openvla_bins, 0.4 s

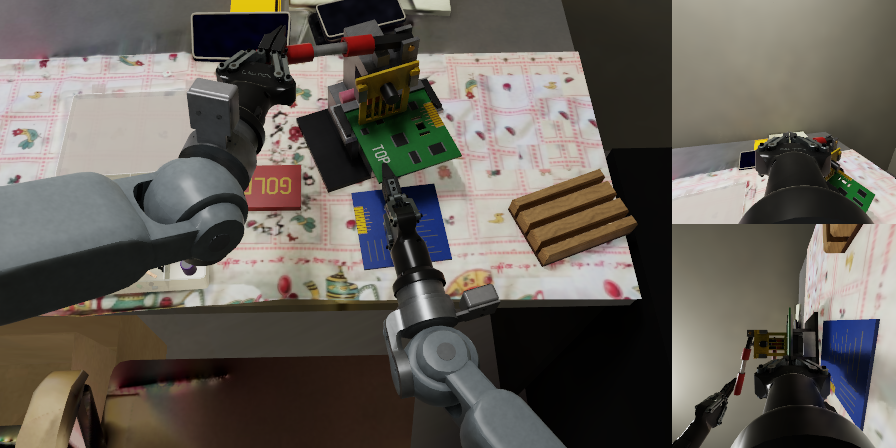R 71 -78 942, -20 -86 47, -1 48 88, 4. L -67 -236 810, 23 -76 61, 97 20 -12, 4. Camera 876, 0 -47 -88

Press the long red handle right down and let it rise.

128 129 128 128 128 128 0 128 140 150 128 128 128 8
